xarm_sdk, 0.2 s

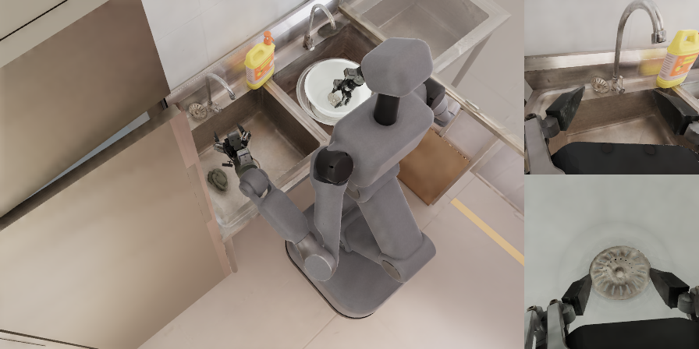R 399 -286 -184, 27 32 -91, 87 -49 9, 77. L 418 328 190, 92 -27 -27, -28 -96 0, 88. Camera -335 768 1673, 32 -26 -91, -63 -77 0
right.set_servo_cartesian([398.6, -285.6, -183.8, 174.5, -24.5, 62.7])
right.set_gripper_position(743)
left.set_servo_cartesian([418.1, 328.3, 190.0, 179.8, -74.4, -16.0])
left.set_gripper_position(850)

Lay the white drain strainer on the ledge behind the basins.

right.set_servo_cartesian([395.0, -286.4, -172.1, 175.0, -24.2, 62.6])
right.set_gripper_position(656)
